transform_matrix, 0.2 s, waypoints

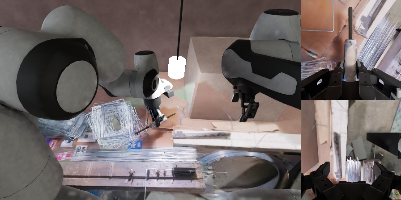R 335 -257 313, 3 -2 -100, -100 1 -3, 85. L 424 32 141, -13 -12 -98, -83 -52 18, 21. Camera -122 22 792, 73 4 -69, 3 -100 -3
right matrix: -0.011 -1.000 0.029 0.335 -1.000 0.010 -0.015 -0.257 0.015 -0.029 -0.999 0.313; gripper: 0.085
left matrix: 0.534 -0.835 -0.132 0.424 -0.845 -0.522 -0.120 0.032 0.031 0.175 -0.984 0.141; gripper: 0.021

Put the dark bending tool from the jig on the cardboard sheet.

left matrix: 0.570 -0.815 -0.102 0.437 -0.818 -0.552 -0.161 0.018 0.075 0.175 -0.982 0.096; gripper: 0.000
